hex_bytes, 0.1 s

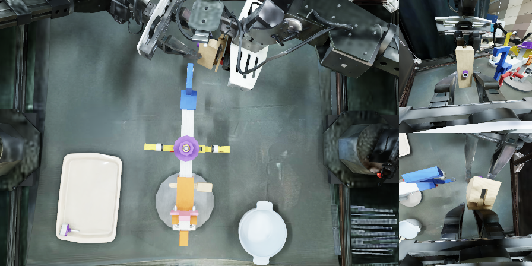R 82 517 180, -28 96 4, 23 3 97, 15. L 31 527 219, 89 1 -46, -46 -2 -89, 37. Camera 699, 5 100 7, 100 -5 0

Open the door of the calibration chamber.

8088007FD800800800FFF800800800800800800FFF
